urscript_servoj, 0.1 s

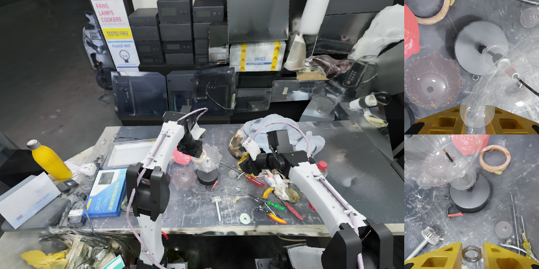R joints 6 74 62 -39 -32 -32, 323 -103 230, 47 60 -65, 77 -63 -2, 14. L joints -16 114 113 -77 11 12, 399 81 200, 15 -24 -96, -49 -86 14, 12. Camera -114 49 842, 70 0 -71, -3 -100 -3
servoj([0.1104, 1.2930, 1.0894, -0.6865, -0.5598, -0.5559]) # right
rq_move(217) # right
servoj([-0.2854, 1.9848, 1.9738, -1.3390, 0.1929, 0.2021]) # left
rq_move(223) # left

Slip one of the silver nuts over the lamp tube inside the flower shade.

rq_move(232) # right
servoj([-0.2849, 2.0039, 1.9750, -1.3372, 0.1948, 0.2011]) # left
rq_move(240) # left
